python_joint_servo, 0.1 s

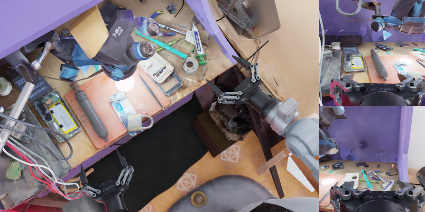R joints -96 75 34 128 13 -12 -4, 427 -209 105, 96 15 -23, 16 -99 1, 101. L joints 97 -54 -22 -128 -30 7 -17, 406 196 62, 93 -18 -32, -18 -98 4, 101. Camera 226 121 1025, 21 -14 -97, -55 -83 0
right.servo_j([-1.681, 1.312, 0.586, 2.241, 0.222, -0.217, -0.070])
right.gripper.move(0.101)
left.servo_j([1.689, -0.939, -0.382, -2.227, -0.516, 0.129, -0.293])
left.gripper.move(0.101)

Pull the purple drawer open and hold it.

left.servo_j([1.697, -0.979, -0.382, -2.195, -0.638, 0.127, -0.250])
left.gripper.move(0.076)
